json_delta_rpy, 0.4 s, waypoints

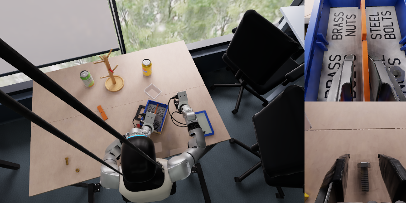R 427 -233 33, 81 11 -58, 13 -99 -1, 37. L 308 -61 51, 72 -30 -62, -40 -92 -2, 16. Camera -87 -39 1041, 46 -3 -89, -11 -99 -2

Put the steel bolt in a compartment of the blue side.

{"right": {"position": {"x": 2.2, "y": -1.9, "z": -26.7}, "rotation": {"roll": -0.7, "pitch": 0.3, "yaw": 0.1}}, "left": {"position": {"x": 0.3, "y": -2.9, "z": 56.7}, "rotation": {"roll": -1.0, "pitch": -0.1, "yaw": -0.4}, "grip": 0.19}}
